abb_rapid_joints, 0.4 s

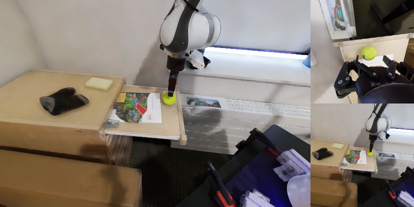R joints -1 31 0 -128 2 159 -52, 537 -18 41, 0 0 -100, -71 70 0, 90. Camera 137 358 407, 63 -45 -64, -54 -84 6
MoveAbsJ [-1.5,30.8,-0.3,-127.9,2.3,158.9,-51.5], vmax, fine, tool0;
g_MoveTo 89.6;

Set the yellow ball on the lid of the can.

MoveAbsJ [-1.6,39.2,-0.1,-123.9,2.4,163.1,-51.3], vmax, fine, tool0;
g_MoveTo 85.7;
